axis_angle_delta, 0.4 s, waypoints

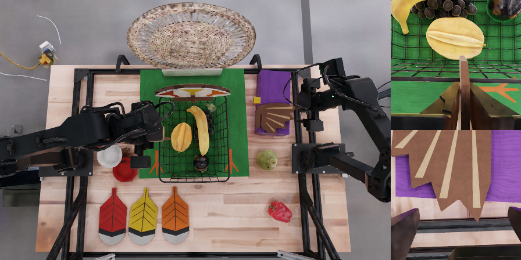R 180 -388 121, 0 22 -98, 100 -1 0, 79. L 67 115 247, 1 -37 -93, -100 -1 0, 6. Camera -2 -3 920, 13 -1 -99, 0 -100 1

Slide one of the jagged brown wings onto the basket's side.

right position: 0.0 0.0 0.0; rotation: -0.07 0.09 0.99 0.1; gripper: 8.0
left position: 0.0 -0.1 -0.9; rotation: -0.38 -0.05 0.93 0.4; gripper: 0.0
